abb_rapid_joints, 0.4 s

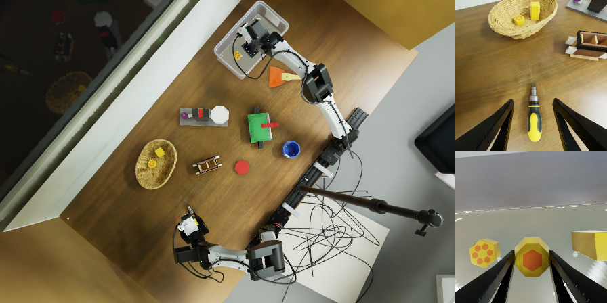R joints -10 150 129 -42 -1 -3, 602 -341 30, 45 -5 -89, -10 -99 1, 47. L joints 46 93 52 -28 39 59, 305 415 104, 65 -24 -72, -35 -94 0, 54. Camera 314 157 1424, 4 -5 -100, -77 -64 0
T_ROB_R: MoveAbsJ [-9.8,149.5,129.0,-42.4,-1.4,-3.2], vmax, fine, tool0;
T_ROB_R: g_MoveTo 46.9;
T_ROB_L: MoveAbsJ [45.8,93.0,51.5,-28.1,38.9,59.3], vmax, fine, tool0;
T_ROB_L: g_MoveTo 54.4;

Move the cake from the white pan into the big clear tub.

T_ROB_R: MoveAbsJ [-10.4,151.6,131.5,-43.0,-1.5,-3.3], vmax, fine, tool0;
T_ROB_R: g_MoveTo 3.4;
T_ROB_L: g_MoveTo 54.7;
